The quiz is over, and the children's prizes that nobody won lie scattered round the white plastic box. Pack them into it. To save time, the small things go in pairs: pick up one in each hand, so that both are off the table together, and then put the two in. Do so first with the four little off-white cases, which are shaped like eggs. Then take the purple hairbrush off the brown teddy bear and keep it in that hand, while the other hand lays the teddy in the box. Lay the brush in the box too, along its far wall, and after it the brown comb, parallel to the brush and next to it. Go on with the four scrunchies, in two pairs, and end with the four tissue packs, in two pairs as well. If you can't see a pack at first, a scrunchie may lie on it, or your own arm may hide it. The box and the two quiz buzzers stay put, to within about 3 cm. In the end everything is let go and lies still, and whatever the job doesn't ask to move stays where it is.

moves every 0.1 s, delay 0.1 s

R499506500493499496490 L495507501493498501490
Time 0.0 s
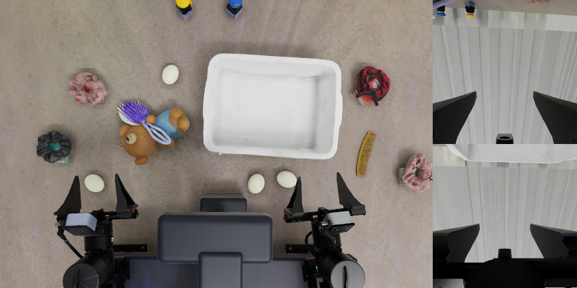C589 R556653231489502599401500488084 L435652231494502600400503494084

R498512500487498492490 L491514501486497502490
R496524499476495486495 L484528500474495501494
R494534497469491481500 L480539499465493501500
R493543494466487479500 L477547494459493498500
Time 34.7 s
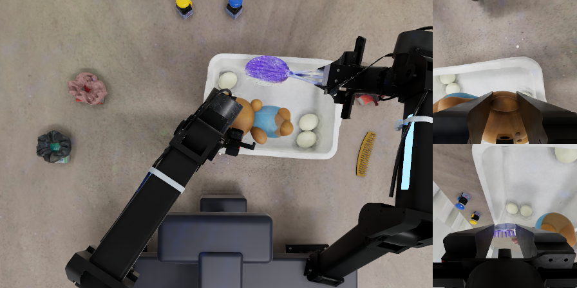C589 R560665288439575525490524403034 L508680251524597499406524525034

L514538499493494504490
L510531501497495502490
L508521500
L506517500
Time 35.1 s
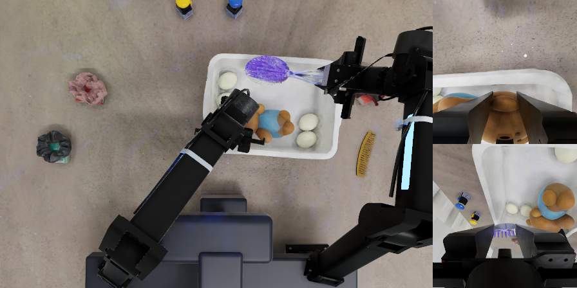C589 R560665288439575525490524403034 L512693250520598494404521518034

L503509500
L502504501
hold
hold
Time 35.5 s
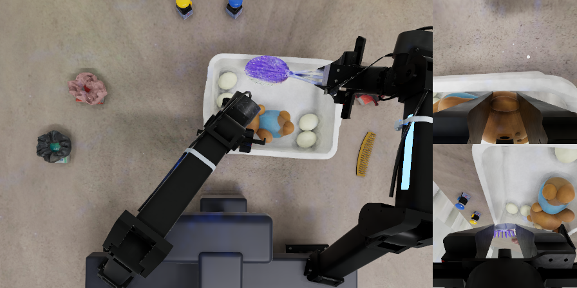C589 R560665288439575525490524403034 L513695250521598494404521517034

hold
L501501500500501499520
L501500500500501499520
L500500500500500499516
hold
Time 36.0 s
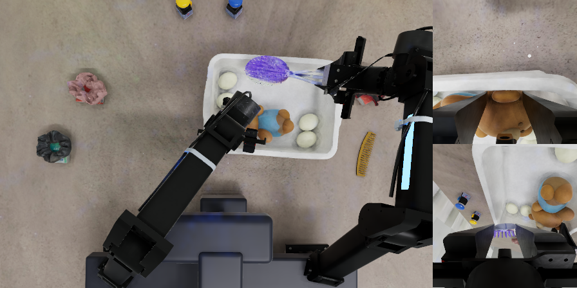C589 R560665288439575525490524403034 L513695251521598495404522518051

hold
hold
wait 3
R500502500 L498491500
R500505500500499500490 L496481500
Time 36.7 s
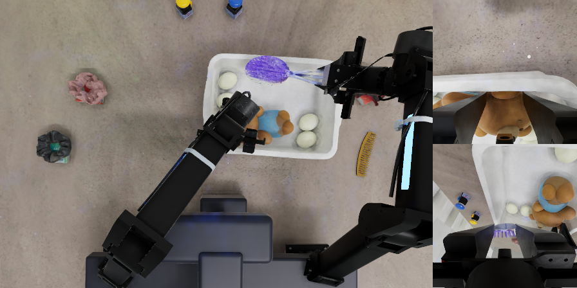C589 R560665288439575525490524403034 L513694250522597494404522517052

R501509500501497500490 L489468501
R501512500502496500490 L484461501500501501500
R501515500503495500490 L466461501499499502500
R502516501503495500490 L451465501498497504500
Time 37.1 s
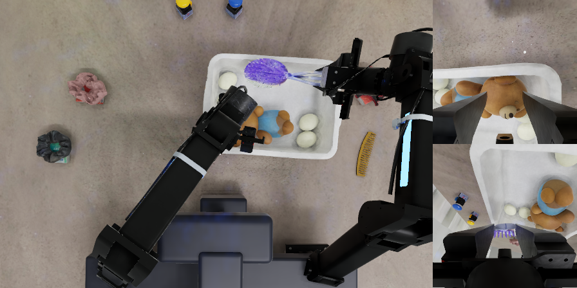C589 R560669288438575523494525403034 L508680251523597496404523518052

R502517502503495500490 L436476502496494505500
R502517502503495501490 L430486501495492506500
R502516502503496501490 L427496501495490507500
R502515502503497501490 L428500501495489507500
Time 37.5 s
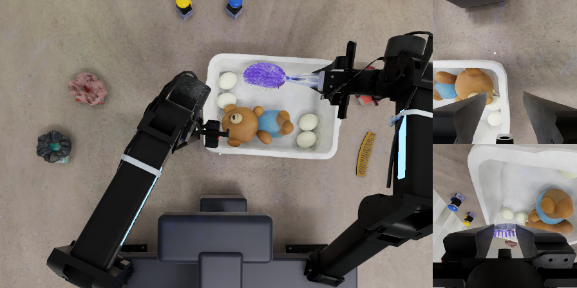C589 R561675289436574522498527404034 L485673252519598494402519507052

R502514502 L429503501496488506500
R502514502 L429505500497487505500
R503515502 L429507500498487506500
R503516502 L429508500499487506500
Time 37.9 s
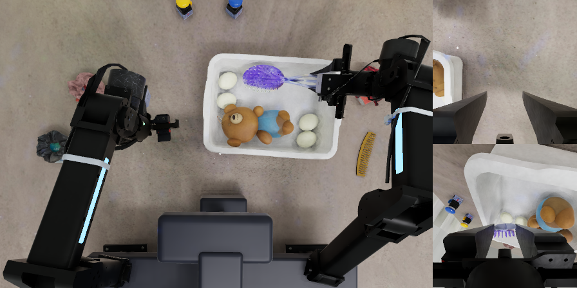C589 R561680289435573522500529404034 L457674253514599492402513488052

R502517502499501500490 L430509499500486506500
R502517502 L430509499501486505500
R502518501497502499490 L429510499503486506500
R502519501497502499490 L430511499504486506500
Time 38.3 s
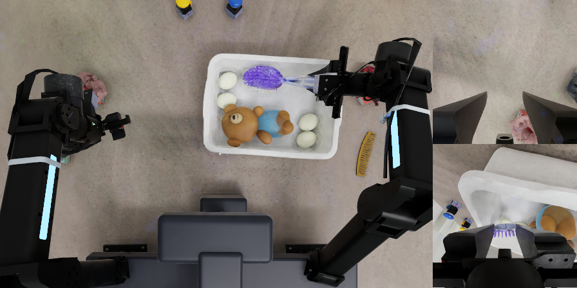C589 R562686290435573522499528404034 L426678251508600495406506466052

R501519499496502498490 L432511499505486506500
R501520498496501497490 L434511499505486506500
R500518497497500497490 L443511498505489505500
R500516497498499498490 L450509498505491505500
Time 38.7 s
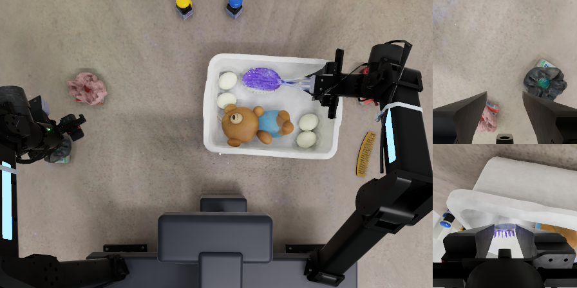C589 R562692290436574520498525403034 L404682250502600501413503451052

R501512498 L461507499504493504500
R501510499 L468506499504494504500
R501508500 L478505500503496503500
R501508500 L483503500502497502500
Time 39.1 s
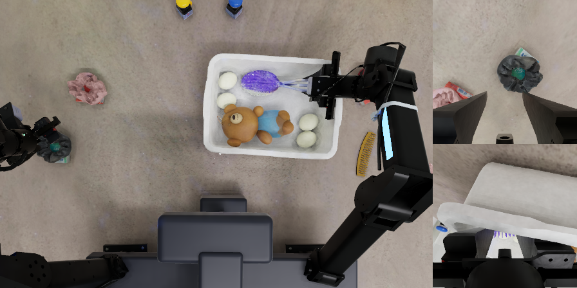C589 R562695290436574519498524403034 L390684249497600507418502443052

R502509499500501493490 L491502500
R503511500501503487490 L496501500
R505512501501506479490
R508515501501507474490
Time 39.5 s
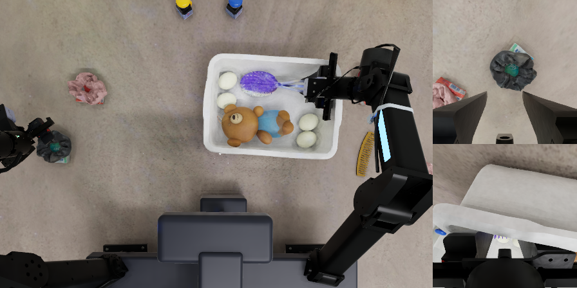C589 R561697290444580523497526403034 L387685248496600508419501441052

R510517501501509472490
R512518500501510472490
R513517500501510474490
R512516500502510476490
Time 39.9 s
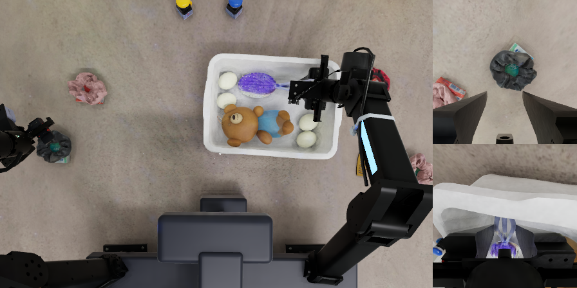C589 R562702290472591529496529405034 L387685248496600508419501441052

R511514500502508481490
R510512501502507486490
R510508501502505491490
R509506501502504494490
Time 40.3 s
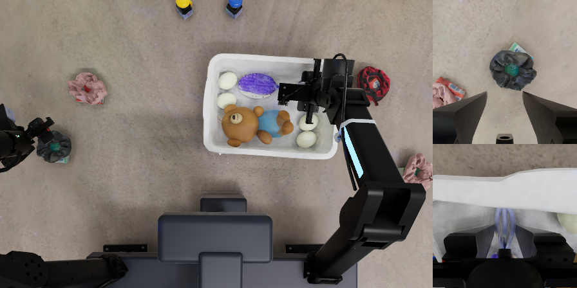C589 R563706290488594533494532405033 L386685248496600508419501441052

R508503501502503495490
R508501501502502495490
R508500502501502495490
R508500502501502495490
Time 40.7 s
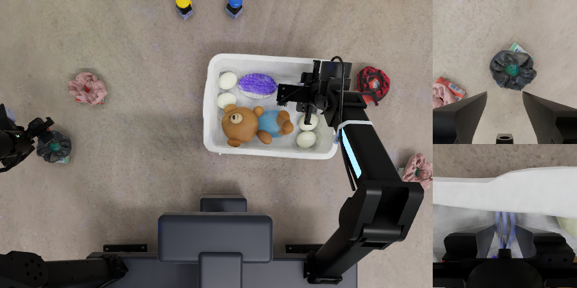C589 R563707290488593534494533406033 L386685248496600508419501441052

R508500501501502495490
R507500501501501496490
R505500501
R503500500
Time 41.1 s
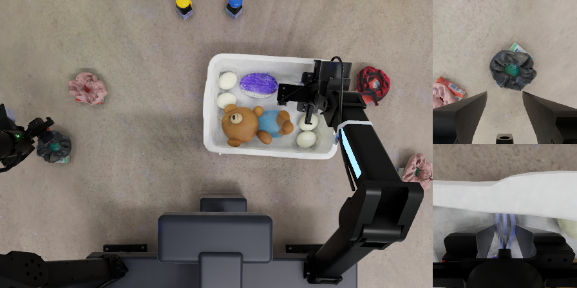C589 R564707290492593535494534406032 L386685248496600508419501441052

R502500500
hold
hold
R501500500500500500515
R501500499500500500515
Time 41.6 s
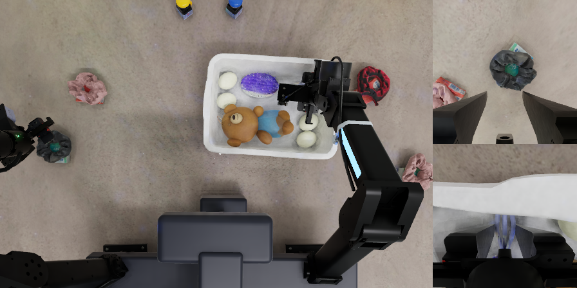C589 R564707290492593535494534406033 L386685248496600508419501441052

R500500499500500500512
R498499501
R498499501
R498499501
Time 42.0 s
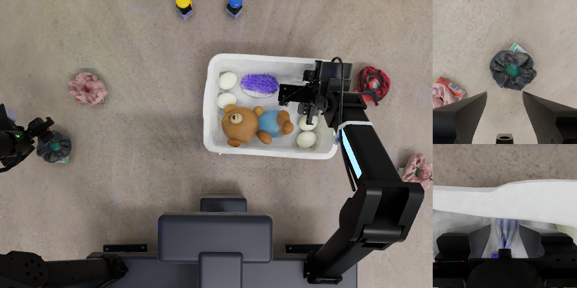C589 R565707290493594535494534406046 L386685248496600508419501441052

R498499501
R498490497
R499480494
R503469486499504502500
R506465478497508503500
R516460468495518506500
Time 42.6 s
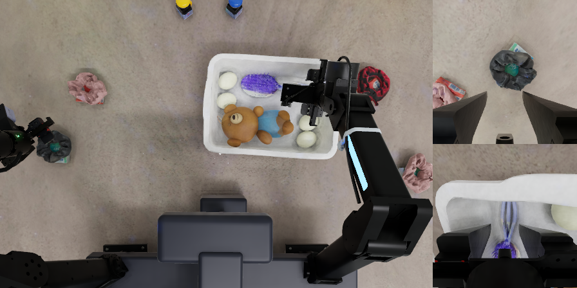C589 R566696287493593536490535407046 L386685248496600508419501441052

R523456461493525508500
R532463455492534511500
R536471452491539512500
R538486453490543512500
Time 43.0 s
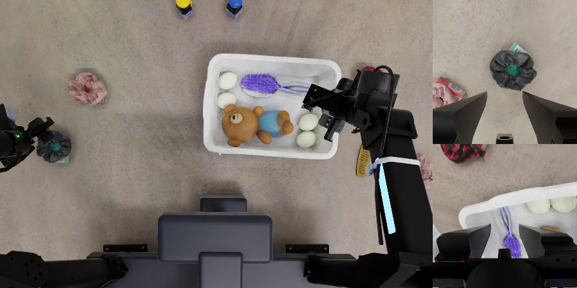C589 R578679272496595532452526416046 L386685248496600508419501441052

R538495456490543511500
R539507458491544510500
R540513459491544509500
R541521461491544508500
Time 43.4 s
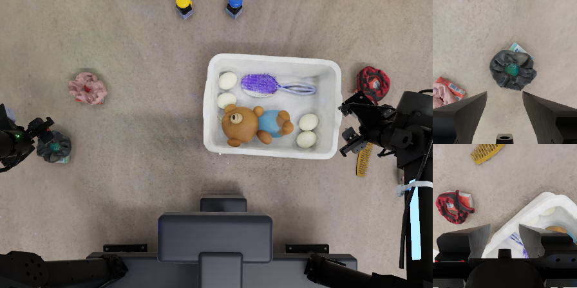C589 R593680257498597523412509453046 L386685248496600508419501441052

R541527463491544506500
R539536466492542505500
R537542469493540503500
R528539478495530501500
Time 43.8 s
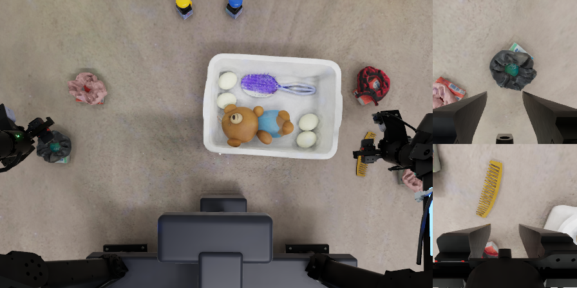C589 R607692244500599512400500504046 L386685248496600508419501441052

R520532486497520500500
R511517495499510499500
R506506497499504499500
R502501499
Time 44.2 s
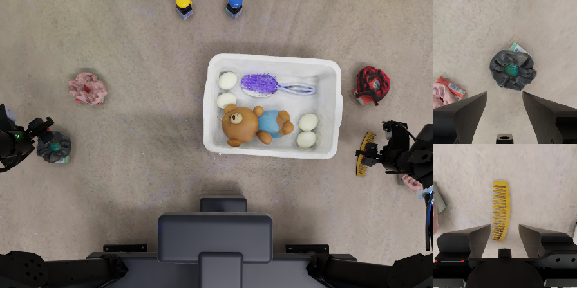C589 R611700241501600509402499521046 L386685248496600508419501441052

R502501498
R502501498
R502501498
R501501499
hold
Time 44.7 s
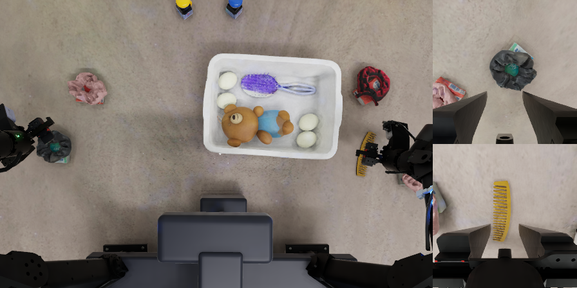C589 R612700241502600509402500521046 L386685248496600508419501441052

hold
hold
R503510498500503500512
R506521496499505500512
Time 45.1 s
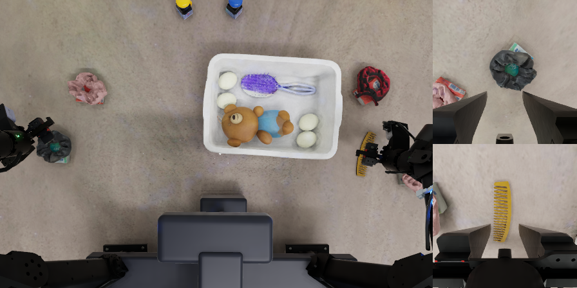C589 R612701241502600509402500522051 L386685248496600508419501441052

R506527496499505500507
R504526499500503500500
R502520501
R501515501
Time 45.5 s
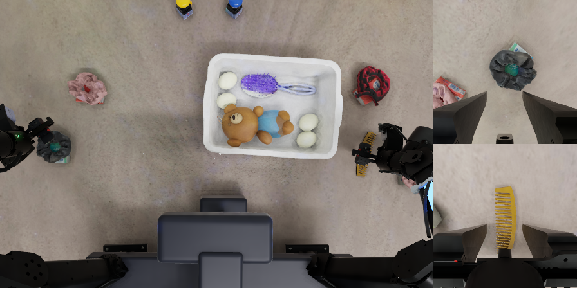C589 R613711239502600507404500526058 L386685248496600508419501441052

R501508501
R500503501
R500503501
R500503501
R500503500
R500503500
R500503501
R500503500
R500503500
R500503500
R500503500
R500502500
R500502500
R500503500500500500460
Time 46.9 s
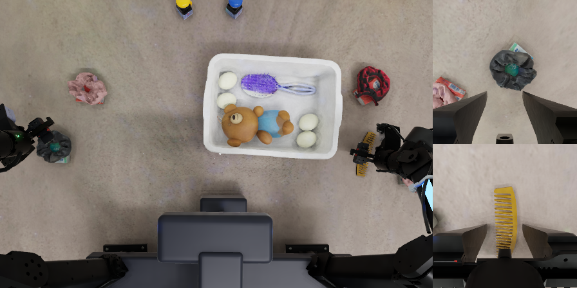C589 R614712240502600508404500527058 L386685248496600508419501441052

R500503500500500500460
R499502498499500500460
R499503496498500500466
R499503497498500500466
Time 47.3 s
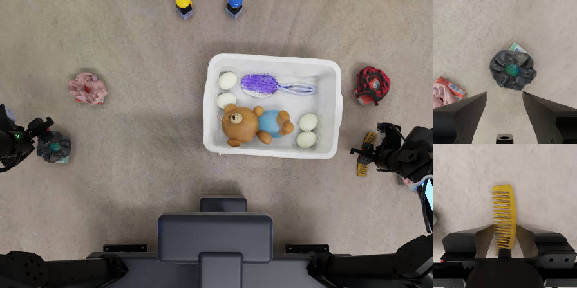C589 R614712241503600509404500527035 L386685248496600508419501441052

R498502497499500501466
R498502497
R498503497
R499503497
R499502497
R499502496
R499503496
R499503497
R499502497
R499502497
R499503497
R499503497
R499502497
R499502497
R498492496
R497481496
R491465503499495501490
R487454513501490500490
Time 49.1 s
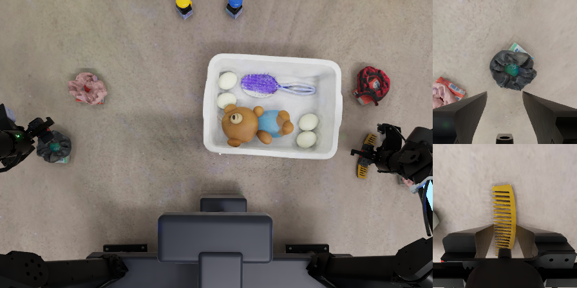C589 R613707240502600508403500526035 L386685248496600508419501441052

R474448523503480501490
R464446528503474502490
R453449534504466502490
R448453536504461501490
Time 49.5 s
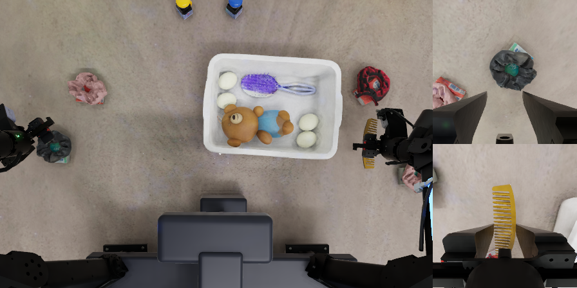C589 R604690250500599512400500501035 L386685248496600508419501441052

R444463537504457500490
R443471537504455499490
R442483535504453498490
R443489534505453498490
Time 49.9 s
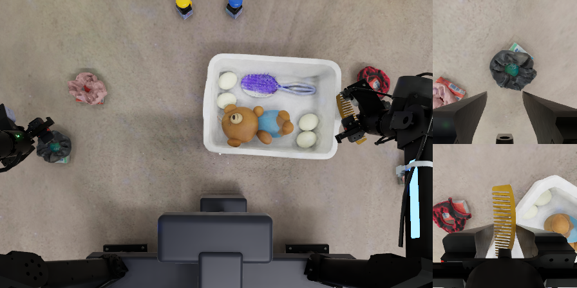C589 R584678265494598516414503449035 L386685248496600508419501441052

R446499533505453498490
R448506532505453498490
R458528526503456500490
R467544521502459502490
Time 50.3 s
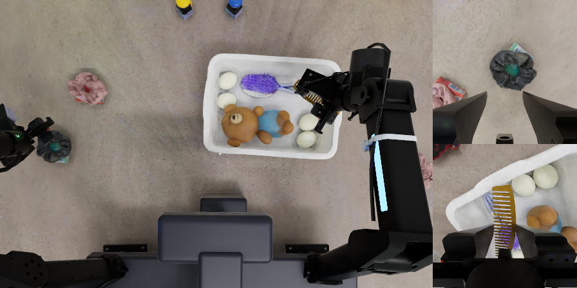C589 R564680278487598516457509410035 L386685248496600508419501441052

R484551507499470504490
R492547498498479504490
R495536493497487504490
R495530493498492503490
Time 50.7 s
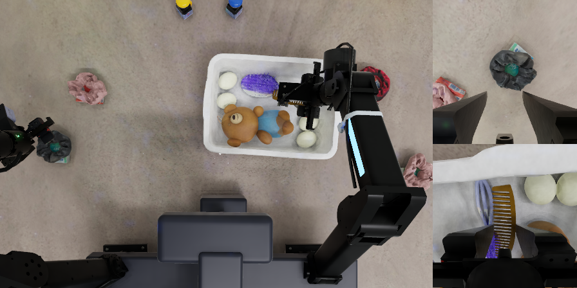C589 R559703280481598506491505400035 L386685248496600508419501441052

R494520496499496503490
R493514500500498502490
R494505501
R494500500
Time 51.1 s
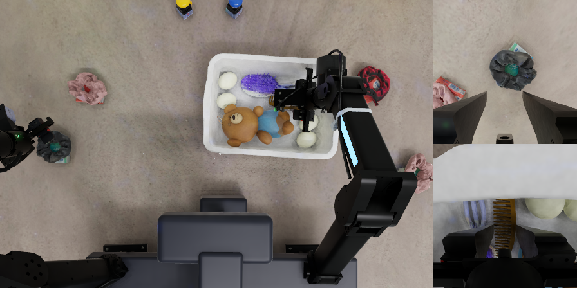C589 R558709279480598505494504400035 L386685248496600508419501441052

R496497499
R496497499
R496498499
R496497499
R496497499
R497498499
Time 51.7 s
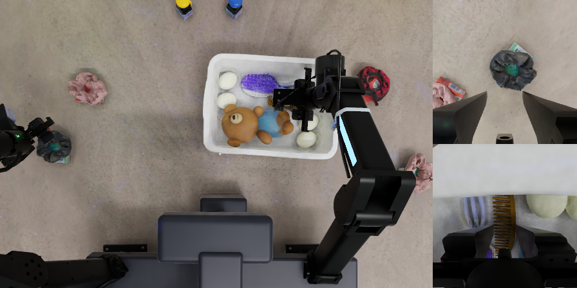C589 R557709279479598505494504400035 L386685248496600508419501441052

hold
hold
hold
R500499500500500500514
R500499500500500500510
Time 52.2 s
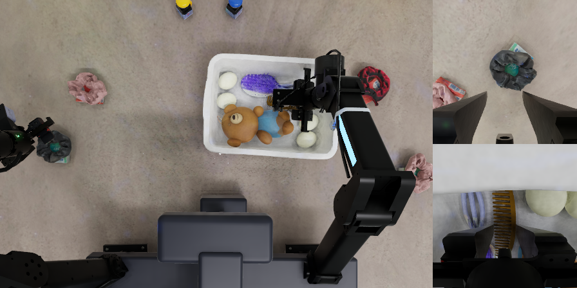C589 R557709279478598505494503400036 L386685248496600508419501441052

R500500500501500500508
hold
hold
hold
